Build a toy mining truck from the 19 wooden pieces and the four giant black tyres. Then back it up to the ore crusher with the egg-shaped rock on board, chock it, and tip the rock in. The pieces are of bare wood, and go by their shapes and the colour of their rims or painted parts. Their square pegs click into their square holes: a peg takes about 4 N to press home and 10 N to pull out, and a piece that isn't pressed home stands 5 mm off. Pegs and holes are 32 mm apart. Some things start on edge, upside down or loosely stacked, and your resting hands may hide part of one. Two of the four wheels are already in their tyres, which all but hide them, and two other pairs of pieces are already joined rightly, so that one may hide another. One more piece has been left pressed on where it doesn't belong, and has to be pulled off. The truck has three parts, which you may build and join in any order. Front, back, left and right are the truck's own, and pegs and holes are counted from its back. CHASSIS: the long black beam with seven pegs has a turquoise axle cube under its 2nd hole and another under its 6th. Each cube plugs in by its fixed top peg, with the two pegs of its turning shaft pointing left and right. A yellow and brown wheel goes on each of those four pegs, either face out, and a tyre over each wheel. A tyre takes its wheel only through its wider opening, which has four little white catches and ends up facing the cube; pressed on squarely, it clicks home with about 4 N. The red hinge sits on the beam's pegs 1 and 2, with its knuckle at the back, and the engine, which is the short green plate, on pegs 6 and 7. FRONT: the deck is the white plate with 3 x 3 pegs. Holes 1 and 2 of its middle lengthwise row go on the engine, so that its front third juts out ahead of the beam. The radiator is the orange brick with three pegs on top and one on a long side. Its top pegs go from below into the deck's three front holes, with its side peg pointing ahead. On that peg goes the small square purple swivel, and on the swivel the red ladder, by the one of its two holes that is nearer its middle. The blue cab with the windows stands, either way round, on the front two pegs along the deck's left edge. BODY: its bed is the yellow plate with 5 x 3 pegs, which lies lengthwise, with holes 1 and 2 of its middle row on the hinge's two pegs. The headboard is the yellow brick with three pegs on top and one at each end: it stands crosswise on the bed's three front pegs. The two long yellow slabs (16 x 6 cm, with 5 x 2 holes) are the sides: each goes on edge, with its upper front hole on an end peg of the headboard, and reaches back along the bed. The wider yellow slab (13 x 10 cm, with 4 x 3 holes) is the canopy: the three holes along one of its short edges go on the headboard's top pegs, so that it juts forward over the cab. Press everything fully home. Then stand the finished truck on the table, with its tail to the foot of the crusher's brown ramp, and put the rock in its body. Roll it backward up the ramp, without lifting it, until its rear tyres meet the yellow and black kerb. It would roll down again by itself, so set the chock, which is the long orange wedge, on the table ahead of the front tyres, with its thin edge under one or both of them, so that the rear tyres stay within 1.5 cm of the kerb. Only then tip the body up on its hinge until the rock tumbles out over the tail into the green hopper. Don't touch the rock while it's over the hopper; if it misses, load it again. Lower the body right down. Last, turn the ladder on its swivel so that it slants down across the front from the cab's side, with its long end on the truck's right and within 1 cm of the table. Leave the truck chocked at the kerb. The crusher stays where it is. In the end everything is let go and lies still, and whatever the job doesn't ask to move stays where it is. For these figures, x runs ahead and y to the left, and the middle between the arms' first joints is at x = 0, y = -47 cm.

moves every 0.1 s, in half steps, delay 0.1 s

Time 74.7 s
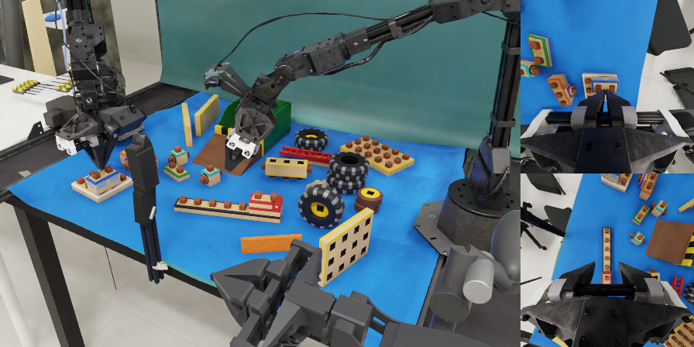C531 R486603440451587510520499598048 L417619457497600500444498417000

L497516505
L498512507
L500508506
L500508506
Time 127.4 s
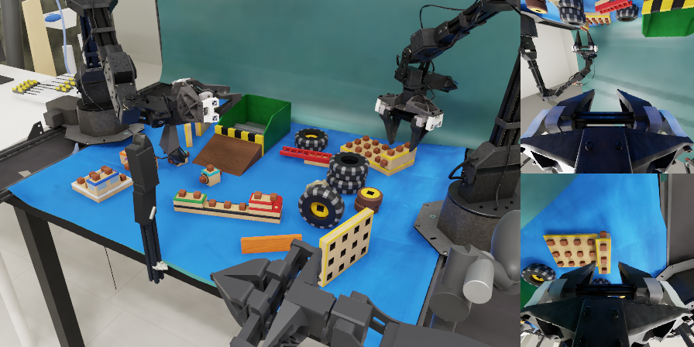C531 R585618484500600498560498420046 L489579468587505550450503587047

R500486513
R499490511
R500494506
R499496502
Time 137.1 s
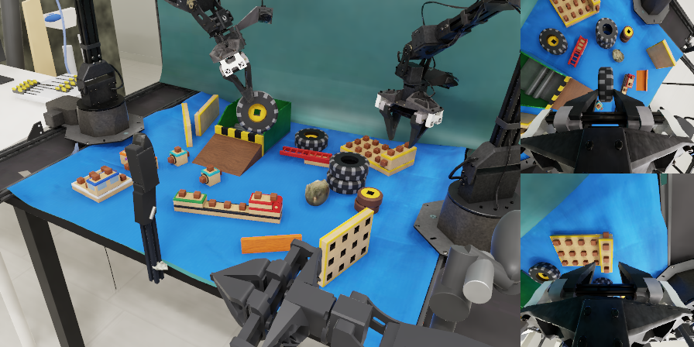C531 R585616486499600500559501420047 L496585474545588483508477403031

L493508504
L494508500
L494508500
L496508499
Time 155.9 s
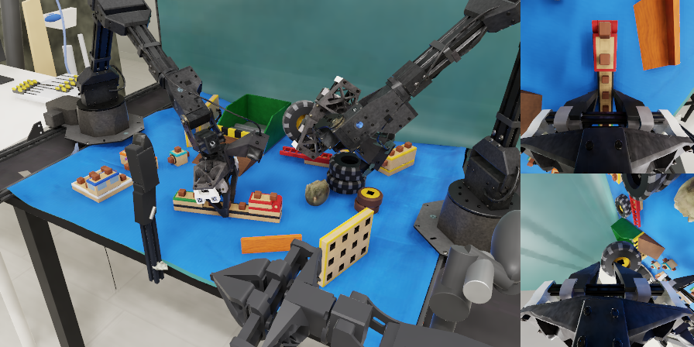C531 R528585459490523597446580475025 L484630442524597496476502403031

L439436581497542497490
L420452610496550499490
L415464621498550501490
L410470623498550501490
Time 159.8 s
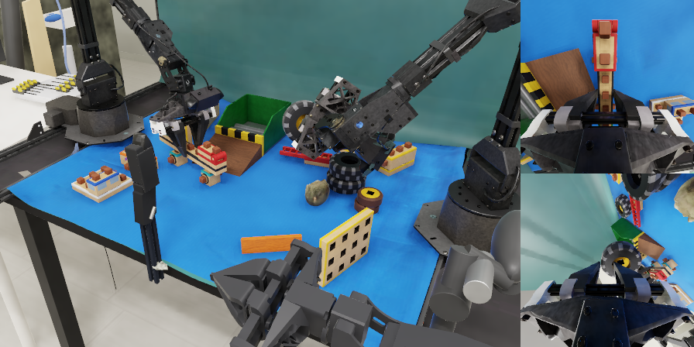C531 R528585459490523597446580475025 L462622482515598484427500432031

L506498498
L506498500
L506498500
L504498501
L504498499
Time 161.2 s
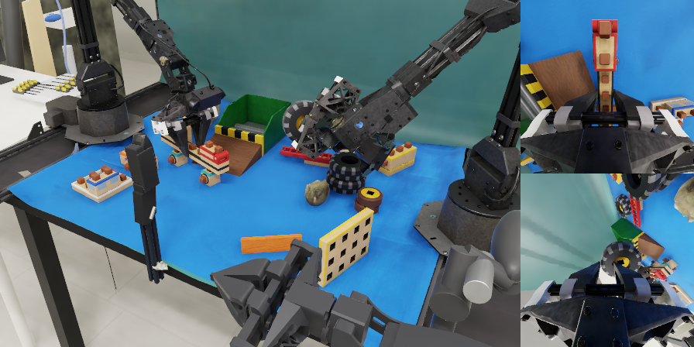C531 R528585459490523597446580475025 L463622481516597484427500431031

L498502501
hold
L498504501
L498504501
L500504500
L500504500
L499504498
L499504498
L498504499
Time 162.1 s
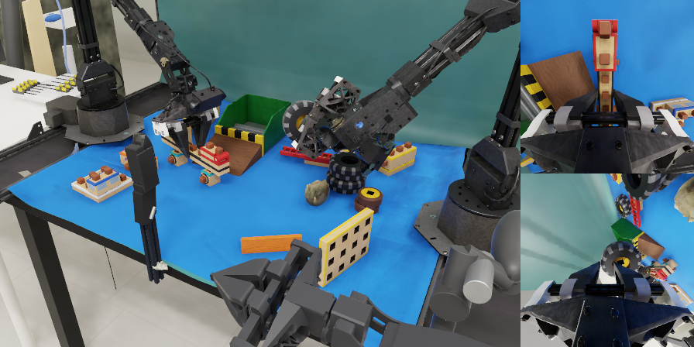C531 R528585459490523597446580475025 L463623481516597484427500431031

L498504501
L498504499
L498504501
L498506501498500501490
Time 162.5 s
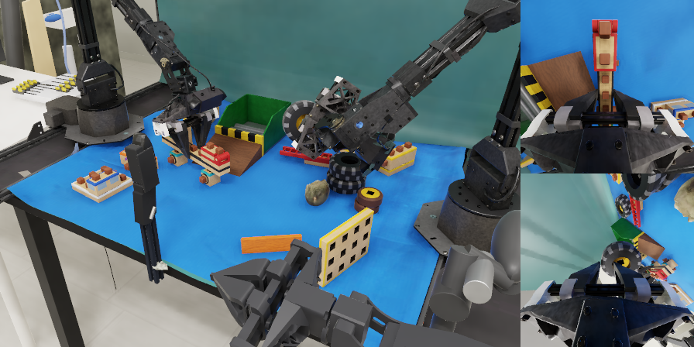C531 R528585459490523597446580475025 L464623481516597483427500431031

L498506501
L497506503498500499490
L495506506
L493506504
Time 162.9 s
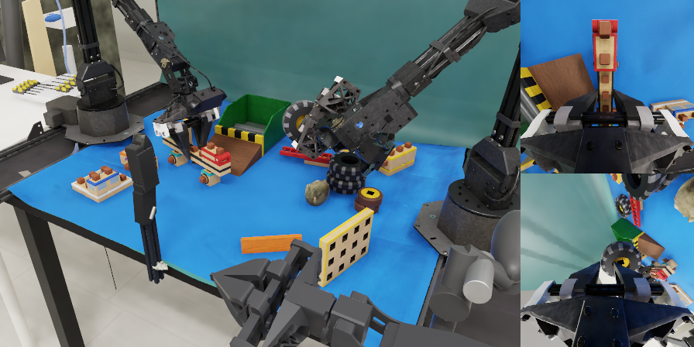C531 R528585459490523597446580475025 L464623480517597482427500432031

L493506506
L493506506
L492506507
L495504506
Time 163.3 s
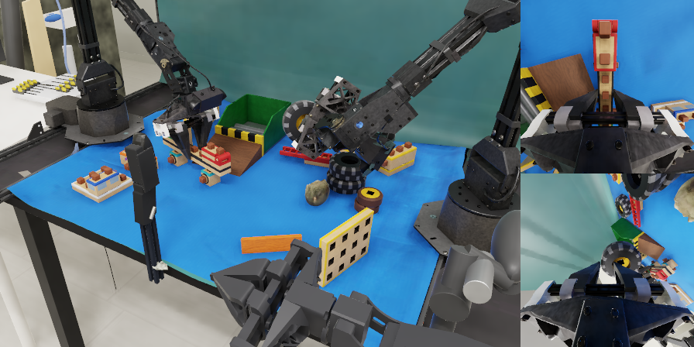C531 R528585459490523597446580475025 L464623481518597481427500432031

L495504506
L497504503
L497504503
L497504503
L497504503
L499504502
L497504503
L497504503
L497504503
L497504503
L497504503
L498498501
L502494499500500500490
L499488498
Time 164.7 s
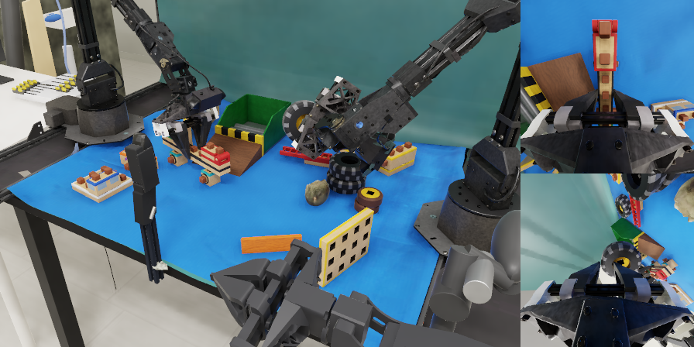C531 R528585459490523597446580475025 L464623481517597482427500432031

L498484499502500501490
L499482498502500501490
L503480495502500501490
L508480491
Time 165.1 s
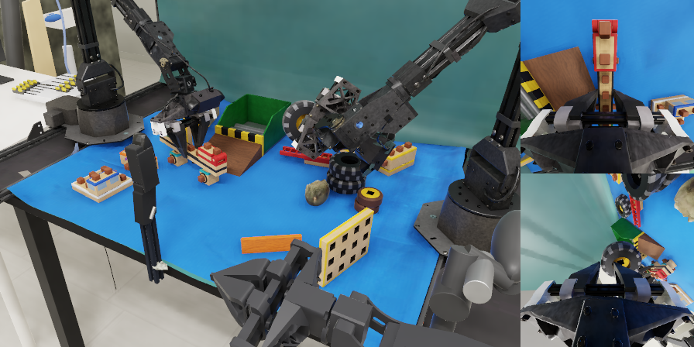C531 R528585459490523597446580475025 L461623483513598485427499432031

L511482488
L512484486496500495490
L512486486496500495490
L512486486496500495490
L512488486496500495490
L512488486496500495490
L511488486496500495490
L511488486496500495490
L511488486496500495490
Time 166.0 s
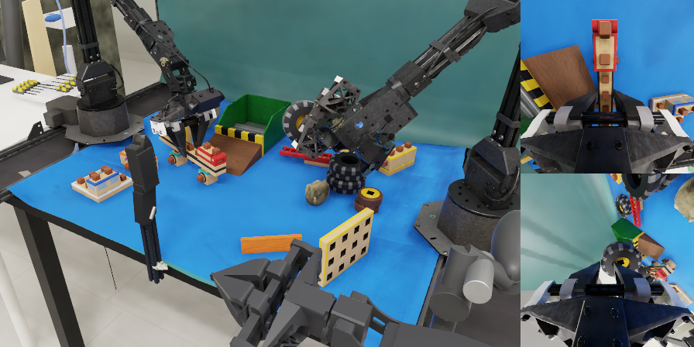C531 R528585459490523597446580475025 L461623483513598485427499432031

L509488489
L505492490
L504494493
L503494495
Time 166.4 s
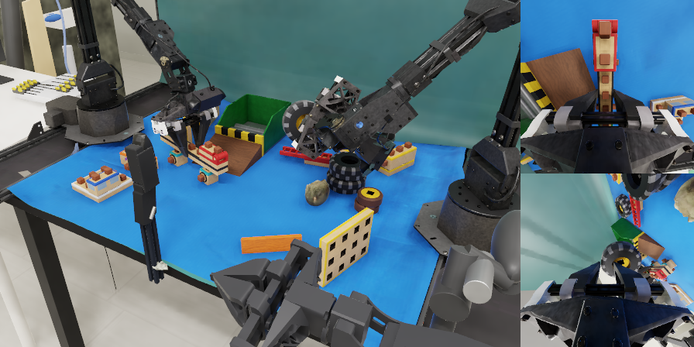C531 R528585459490523597446580475025 L463622482515598484427500432031

L501496498
hold
hold
hold
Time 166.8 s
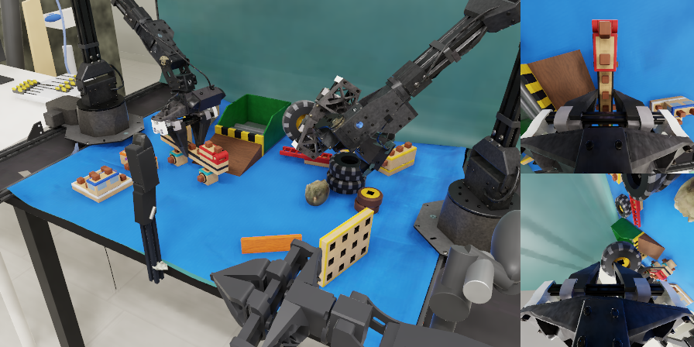C531 R528585459490523597446580475025 L463622481515598484427500432031

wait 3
L499498502
L499496502502500501490
L497494503
L497494503503500503490
L497494503504500505490
L497494505506500505490
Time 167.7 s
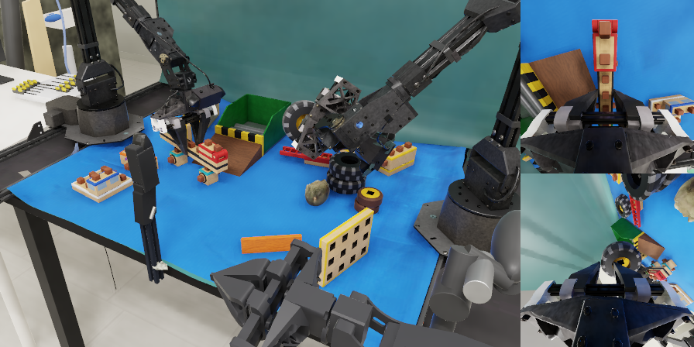C531 R528585459490523597446580475025 L462621482513598486427500432031

L497496505
L497500503
L499502502
L499504502
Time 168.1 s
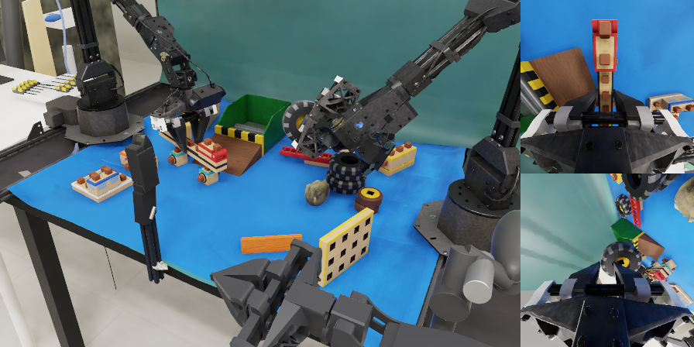C531 R528585459490523597446580475025 L462620482512598487427500432031

L499504502
L499506502
L497506503
L497508503
L495508504
L495510504
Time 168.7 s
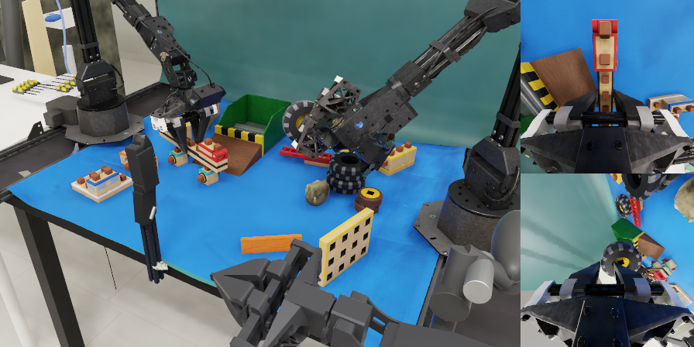C531 R528585459490523597446580475025 L462620482513598487427500432031

L495510506
L493510506
L493510506
L493510506
L493510506
L495510504
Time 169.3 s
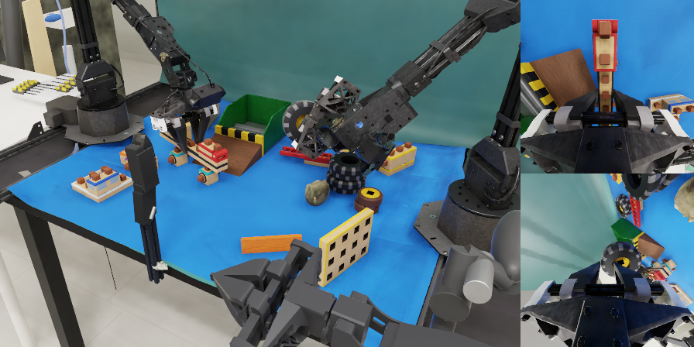C531 R528585459490523597446580475025 L462620482513598487427500432031

L499506502
L499504502
hold
hold
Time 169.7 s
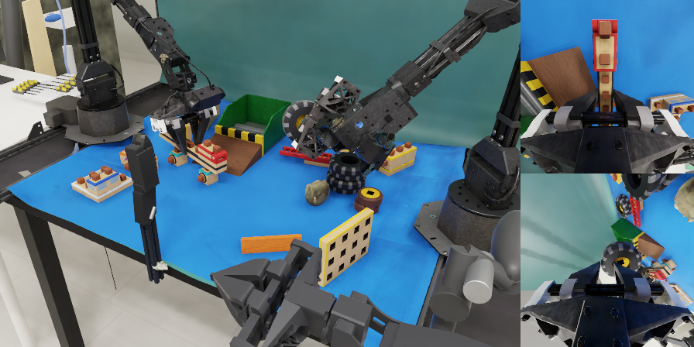C531 R528585459490523597446580475025 L462621482512598487427500432031

hold
hold
hold
hold
L501502502
hold
L501502504
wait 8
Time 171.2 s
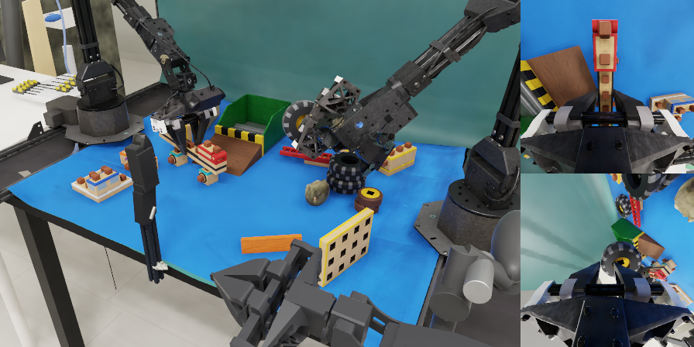C531 R528585459490523597446580475025 L462622483512598487427500432031

hold
L500502500
hold
L500504500
hold
L500504500
hold
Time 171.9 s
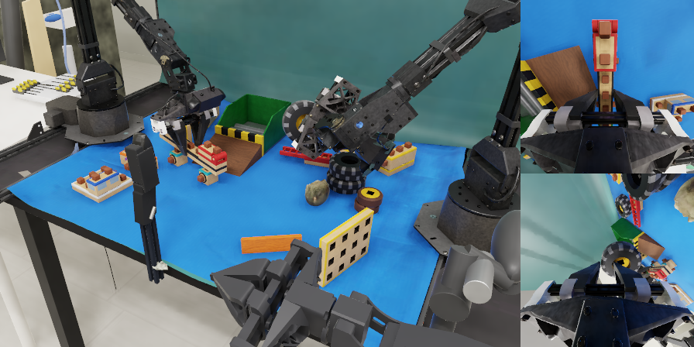C531 R528585459490523597446580476025 L462622483512598487427500432031

L500504500
L500504500
L500504500
L500504500
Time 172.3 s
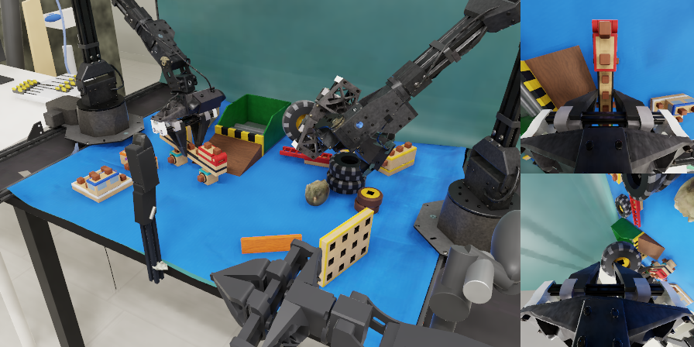C531 R528585459490523597446580476025 L462623483512598487427500432031

L500504500
L500504500
hold
hold
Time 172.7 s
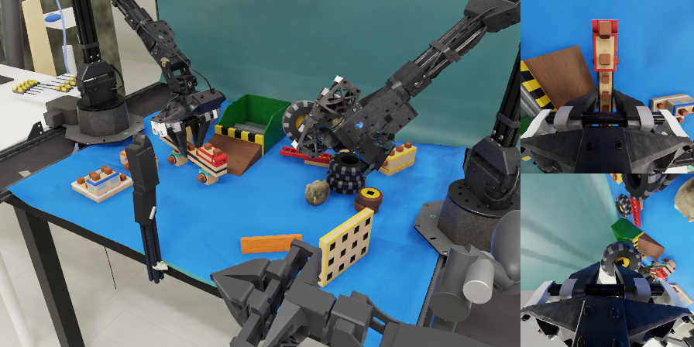C531 R528585459490523597446580476025 L462623483512598487427500432031

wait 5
L501500498
L501500496
L503500495
L502500493
L504500493
L505498490
L505498490
L505498488
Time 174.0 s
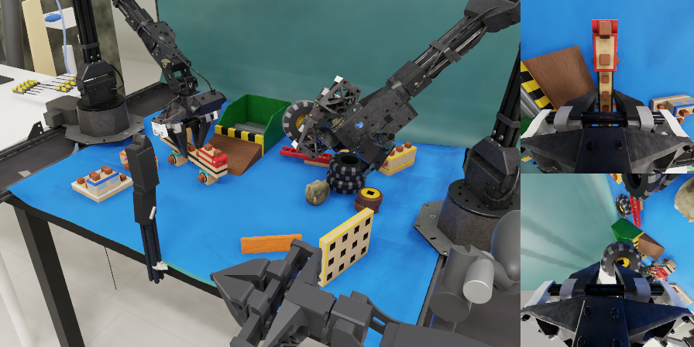C531 R528584459490523597446580476025 L462624483512598488427500432031

L505498490
L503498491
L502498493498500499490
L504498493
L502498493
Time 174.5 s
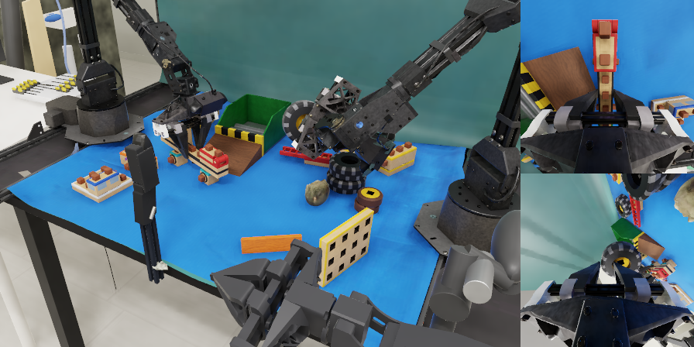C531 R528584459490523597446580476024 L463624482512598487427500432031

L500498494
L501498496
L501498498
L501498498
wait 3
L501498498
L501498498
L501498496
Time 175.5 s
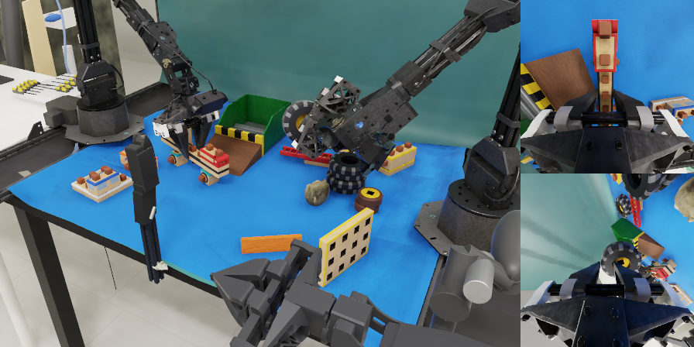C531 R528584459490523597446580476024 L463623482512598487427500432031

L501498498
L503498497
L503498497
L503498497
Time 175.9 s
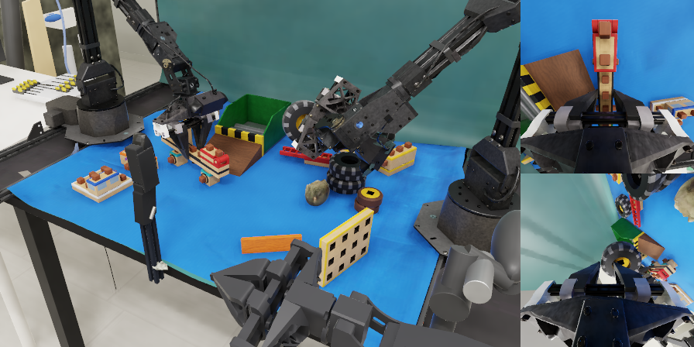C531 R528584459490523597446580476024 L463623481512598487427500432031

L503498497
L503498497
hold
hold
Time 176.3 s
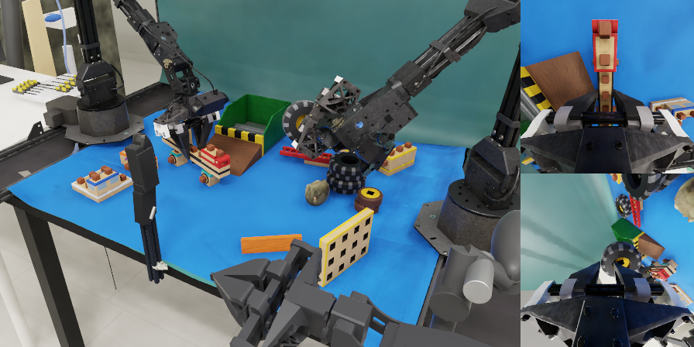C531 R528584459490523597446580476024 L464623481513598486427500432031

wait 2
L501500502
L499500502
L497502505
L495502506
L497502505
L495502506
L495502506
L495502506
L495502506
L497502505
L499500504
hold
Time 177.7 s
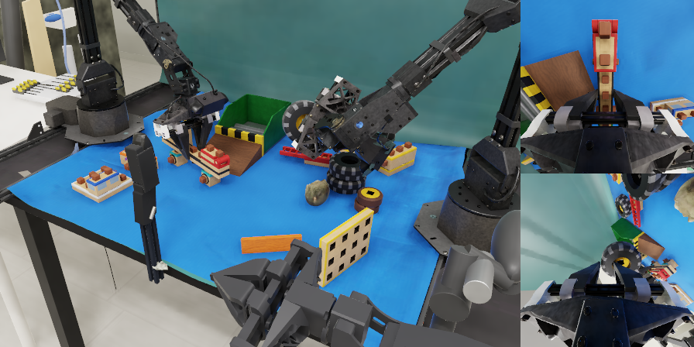C531 R528584459490523597446580476024 L463624481512598487427500432031

hold
hold
hold
hold
hold
L499500502
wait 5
L499500502
L499502502499498498490
L499504502497498497490
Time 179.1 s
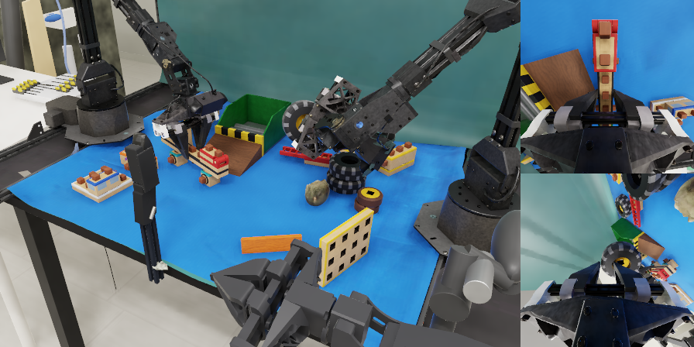C531 R528584459490523597446580476024 L463624481513598486427500432031

L501504502
L500504500496500495490
L500504500494500495490
hold
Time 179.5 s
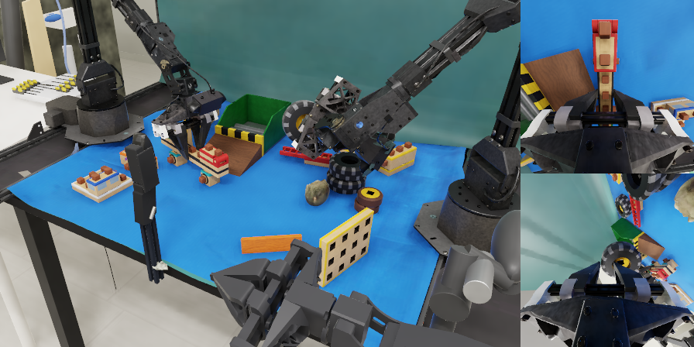C531 R528584459490523597446580476024 L463624482515598484427500432031

hold
hold
hold
L499506498
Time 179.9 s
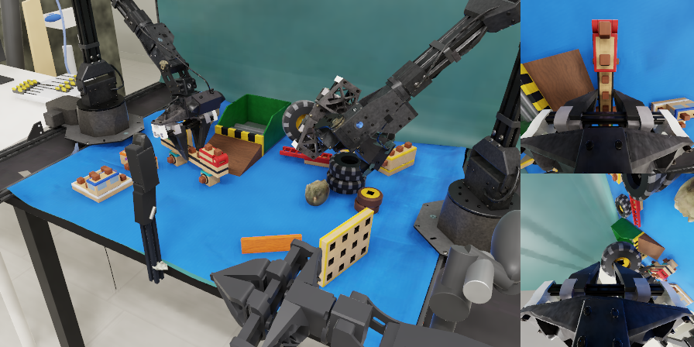C531 R528584459490523597446580476024 L463624482516597484427500432031

L499510498
L500514500
L500518500
L498520501
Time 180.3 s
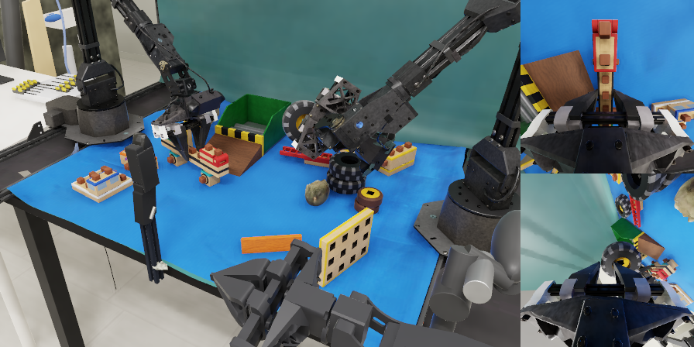C531 R528584459490523597446580476024 L463625481517597483427500432031

L499522502
L497522503
L496518501
L495516504
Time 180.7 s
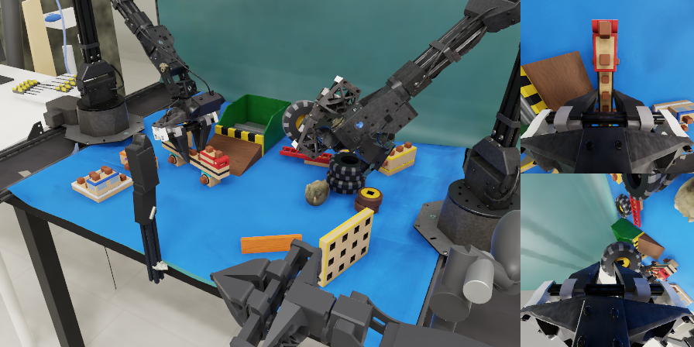C531 R528584459490523597446580476024 L463626481517597482427500432031

L497514503
L496506501
L496498501
L497500503
hold
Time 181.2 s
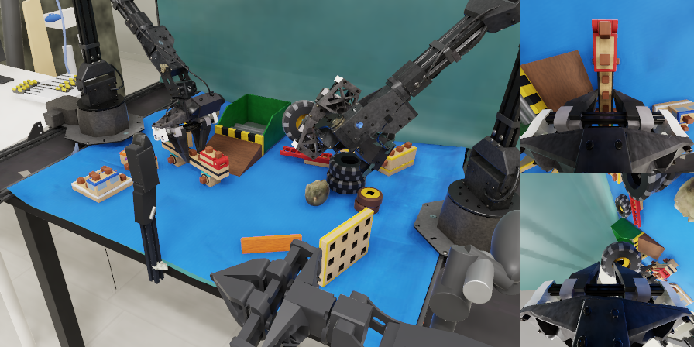C531 R528584459490523597446580476024 L463626481516597483427500432031

hold
hold
R495494512488506516490 L504468499498496501490
R493490525476514530490 L506438498494494502490
R488482543460524554490 L531418499473466508490
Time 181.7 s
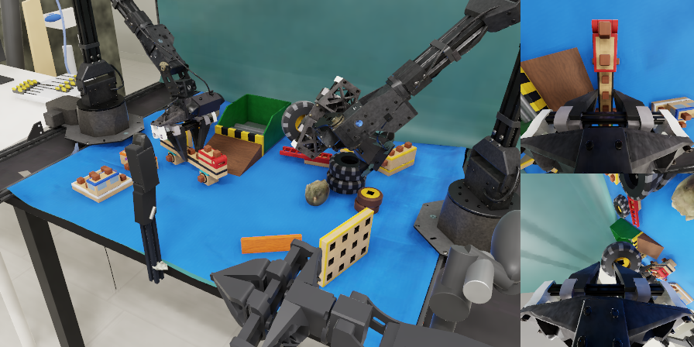C531 R527584460491528596440575472024 L462622482514598483428499431031

R486478557449528567490 L554414500453440516490
R480474560445530573490 L571414506442422522490
R480472560445532575490 L574414503436418523490
R477470557444532577490 L573414499434418524490
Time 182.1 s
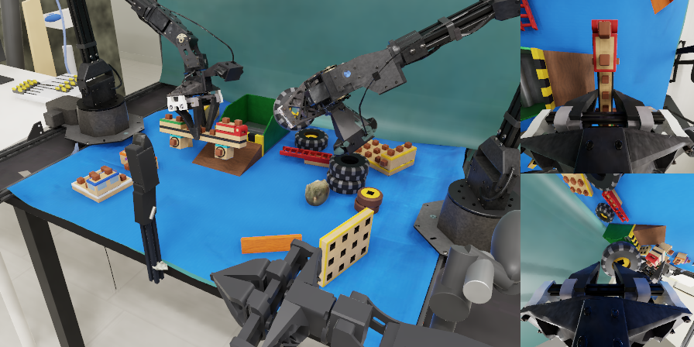C531 R525582470491554584412535468024 L471609483514591460464467413031

R475468557444532579490 L575412498434418524490
R474464558444532579490 L577410500434418522490
R474462558444532579490 L575410500435418521490
R476466545457524565490 L561424501448436516490
